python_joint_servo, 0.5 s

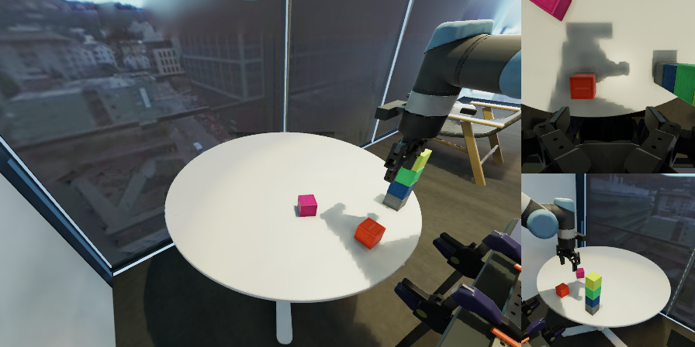R joints -202 -92 130 -128 -90 -22, 418 -22 209, 0 1 -100, 0 -100 -1, 85. Camera 275 490 505, 69 -45 -57, -57 -82 -4
arm.servo_j([-3.522, -1.603, 2.263, -2.230, -1.568, -0.375])
arm.gripper.move(0.085)

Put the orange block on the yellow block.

arm.servo_j([-3.385, -1.346, 2.402, -2.624, -1.568, -0.241])
